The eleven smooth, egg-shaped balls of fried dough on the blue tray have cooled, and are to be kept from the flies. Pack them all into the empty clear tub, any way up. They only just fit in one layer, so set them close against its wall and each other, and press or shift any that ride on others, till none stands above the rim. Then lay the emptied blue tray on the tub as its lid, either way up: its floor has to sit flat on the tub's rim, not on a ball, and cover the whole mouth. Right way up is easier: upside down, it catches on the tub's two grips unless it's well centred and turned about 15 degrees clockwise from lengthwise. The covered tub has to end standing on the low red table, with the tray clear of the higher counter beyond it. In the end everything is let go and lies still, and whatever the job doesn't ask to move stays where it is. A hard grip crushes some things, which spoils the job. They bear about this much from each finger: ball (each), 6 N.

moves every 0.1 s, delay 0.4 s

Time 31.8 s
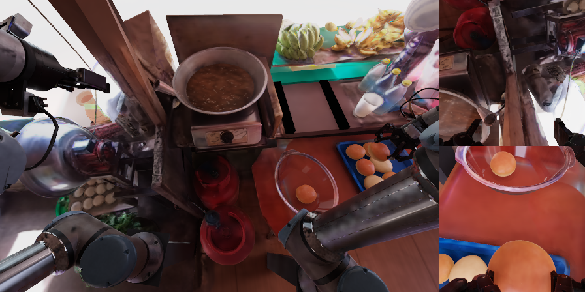C562 R635670330467594489464498593059 L411582337504587550400499510087

R403511458502487495500
R398516446503486494500
R401521438503485494500
R401526431504485494500
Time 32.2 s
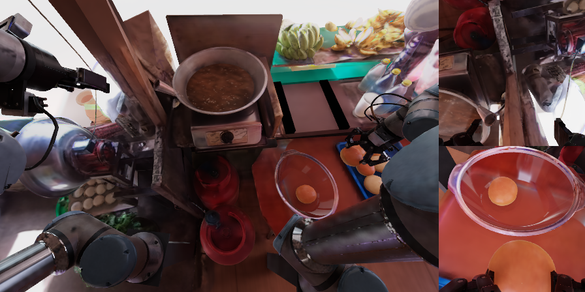C562 R608670324474596487453499588059 L411582337504587550400499510087

R409528429504485494500
R425528435503487495500
R445523449503490496500
R465516465502494498500
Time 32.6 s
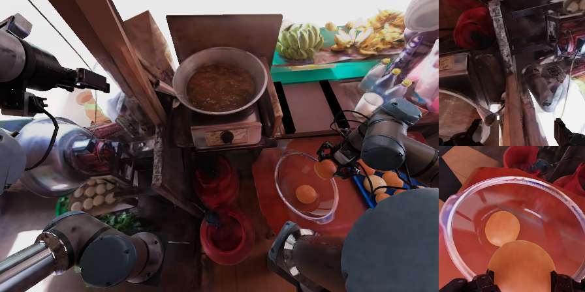C562 R583673312480597487442499582059 L411582337504587550400499510087

R480510479501496499500
R490506488
R495503494
R498502497
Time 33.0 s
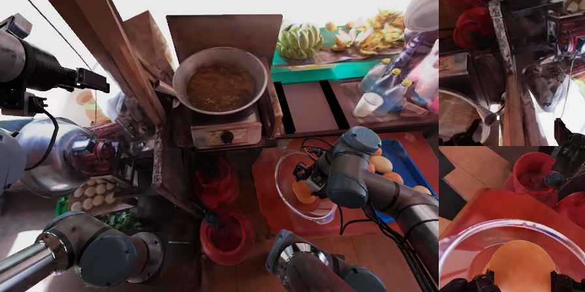C562 R564679297486598488434500575059 L411582337504587550400499510087

R499501498
hold
hold
hold
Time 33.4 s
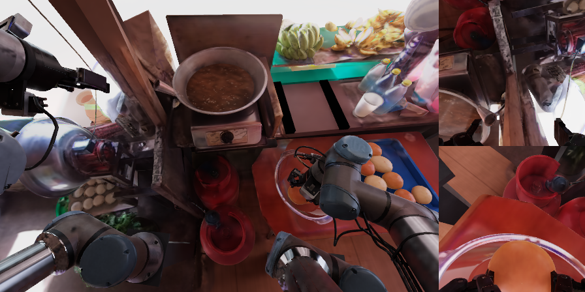C562 R560681293487598488432500573059 L411582337504587550400499510087

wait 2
R500506500
R500512500
R500518500
R500521500
R499523500
R499524500
R499525499
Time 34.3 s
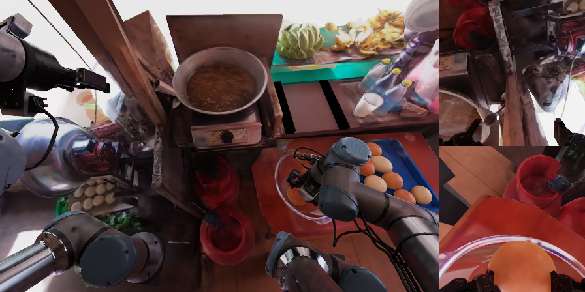C562 R560682292487598488431500573059 L411582337504587550400499510087

R499520499
R500520499
R500520500
R500522500
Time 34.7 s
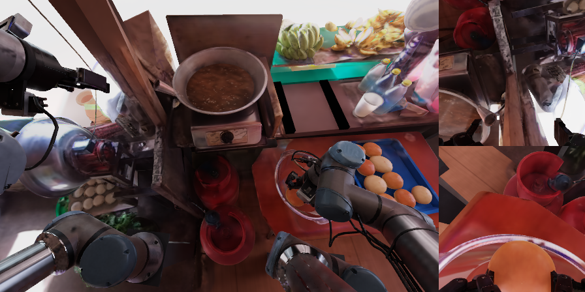C562 R560688292487598488431500573059 L411582337504587550400499510087

R500523500
R500524500
R500520500
R500515500500500500506
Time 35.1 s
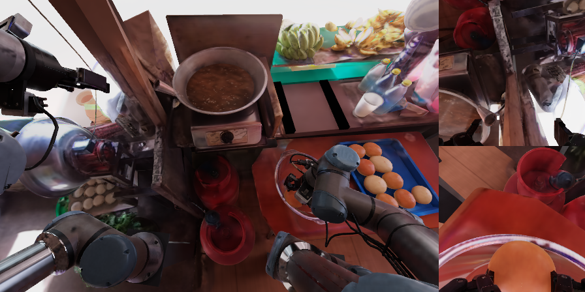C562 R560693292487598488431500573059 L411582337504587550400499510087

R500509500500500500506
R500505500500500500506
R500502500500500500506
hold
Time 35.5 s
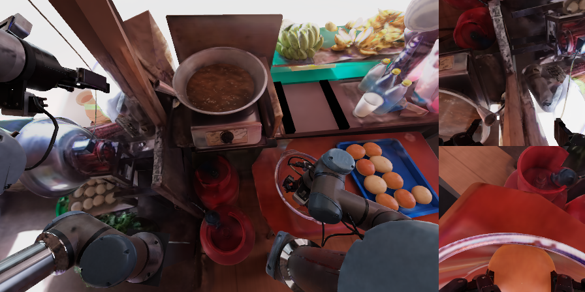C562 R560698292487598488431500573059 L411582337504587550400499510087

hold
hold
hold
hold
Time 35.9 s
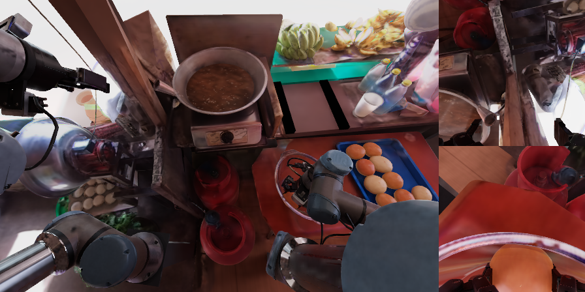C562 R560700292487598488431500573065 L411582337504587550400499510087

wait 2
R500488500
R500476500
R500458500
R500444501
R512432506504493497500
R524424510508487495500
R542426517511481493500
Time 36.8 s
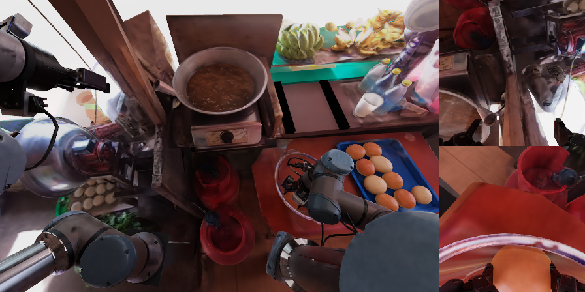C562 R560697292487598488431500573065 L411582337504587550400499510087

R556430522514477491500
R547449518511481493500
R534466513508487495500
R520480507504492497500
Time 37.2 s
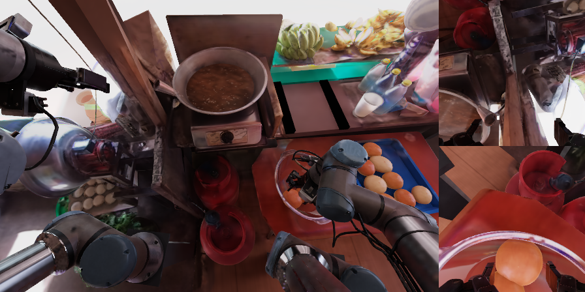C562 R562683293489599490428499569065 L411582337504587550400499510087

R511489504502496498500
R506494502
R503497501
R502498501
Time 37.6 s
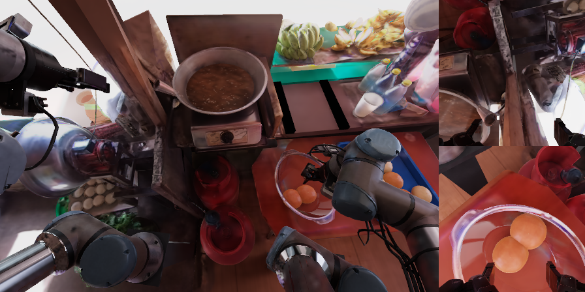C562 R573670298496600498418497557065 L411582337504587550400499510087

hold
hold
hold
hold
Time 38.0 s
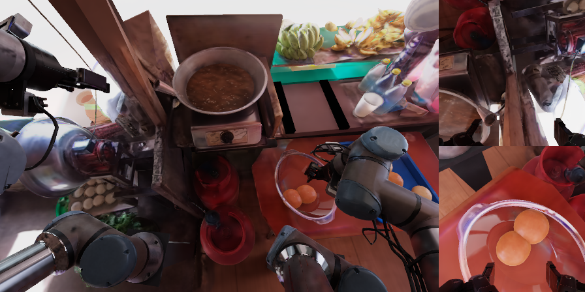C562 R575668298497600500416498555065 L411582337504587550400499510087

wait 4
R504501504
R517502515502498500500
R538504531504495500500
R564509548506492499500
R590516561508489498500
R614526567509487497500
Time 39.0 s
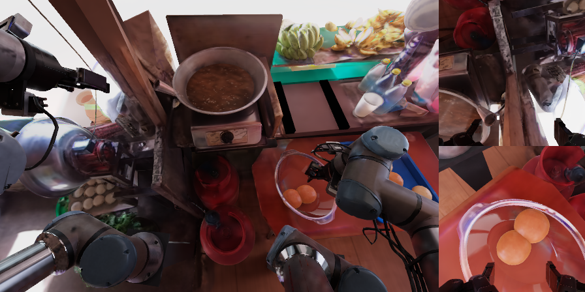C562 R575668299497600499416498555065 L411582337504587550400499510087

R595523552507489497500
R608532549508488496500
R616541542508488495500
R594535531506490495500
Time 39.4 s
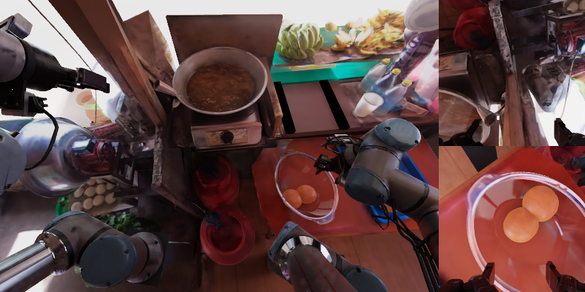C562 R588670309497600503413496550065 L411582337504587550400499510087

R601542526506490495500
R599546518505490494500
R594547513505490494500
R577540507504492495500
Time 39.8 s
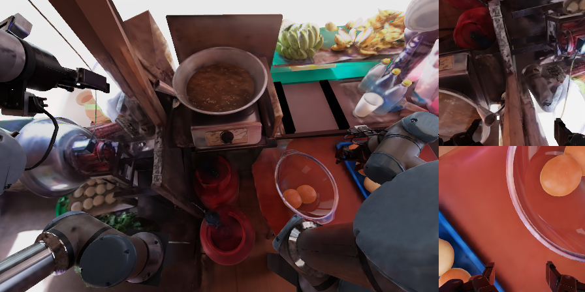C562 R614677322500600510409496540065 L411582337504587550400499510087

R553529503503494496500
R532517501502497498500
R517509500
R509504500
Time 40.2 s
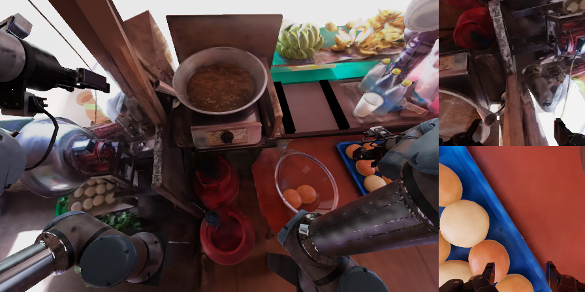C562 R637687327503599514405498533065 L411582337504587550400499510087

R505501500
R503500500
R502500500
hold
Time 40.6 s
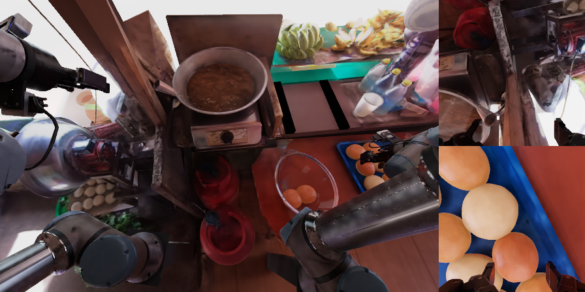C562 R646693328505599516404500529065 L411582337504587550400499510087

hold
hold
hold
R499501500500492500495
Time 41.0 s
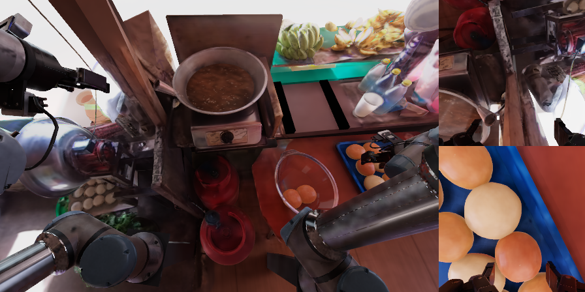C562 R647693328505598517404500529065 L411582337504587550400499510087

R498503500500484500495
R498504500500477500495
R497506499500472500490
R497507499500470500500
R497507499500468500500
R498512499500476500500
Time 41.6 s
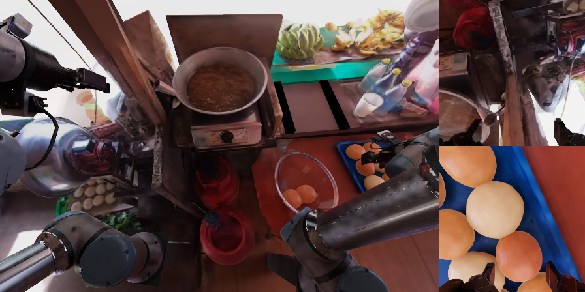C562 R647693328504598517403500524063 L411582337504587550400499510087

R498516499500483500504
R499520500500491500505
R499522500500495500505
R499524500500498500505
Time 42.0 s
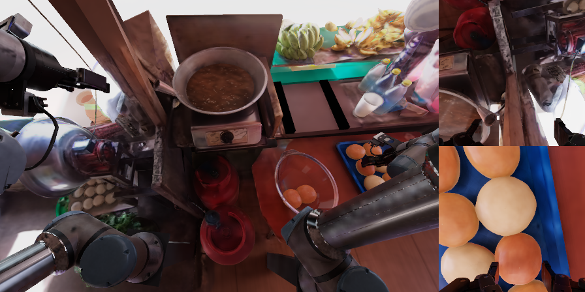C562 R647695328500598518400500500055 L411582337504587550400499510087

R499523499
R499518499499500500491
R499512499499500500491
R499507499499500500491
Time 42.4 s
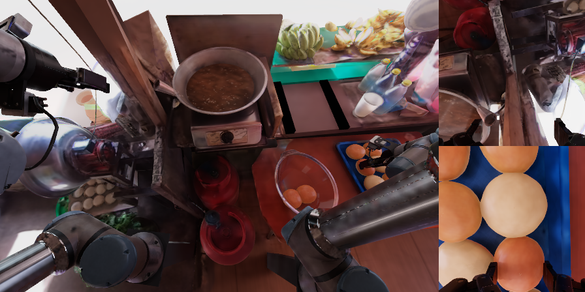C562 R647699328498598518401500489059 L411582337504587550400499510087

R499504499
R498502500
R498501500
hold
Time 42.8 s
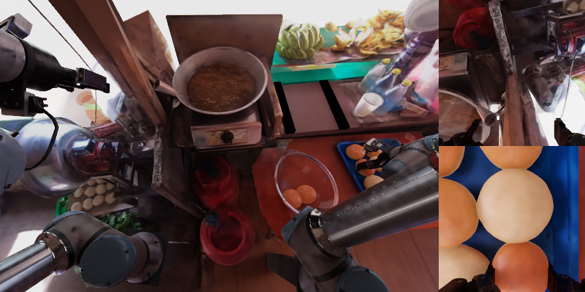C562 R647703328498598518401500488056 L411582337504587550400499510087

hold
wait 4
R500490499
R500480499
R501465500
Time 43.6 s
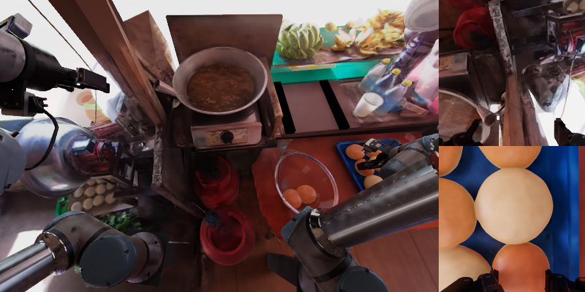C562 R646704328498599517401500488051 L411582337504587550400499510087

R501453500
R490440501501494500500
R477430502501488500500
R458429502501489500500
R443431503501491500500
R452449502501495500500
